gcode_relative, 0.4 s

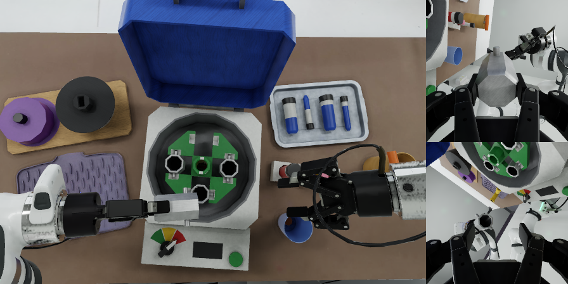R 421 -136 338, -8 88 -48, -78 -35 -52, 67. L 402 91 328, 6 -98 -19, 14 -18 97, 49. Camera 444 9 851, 16 -2 -99, 0 -100 2

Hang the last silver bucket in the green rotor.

T1 G91 G1 X-5.1 Y31.1 Z1.0 A8.1 B12.9 C-3.1 S66.8
T2 G91 G1 X-4.2 Y-29.3 Z8.2 A-5.6 B-4.7 C0.1 S9.0
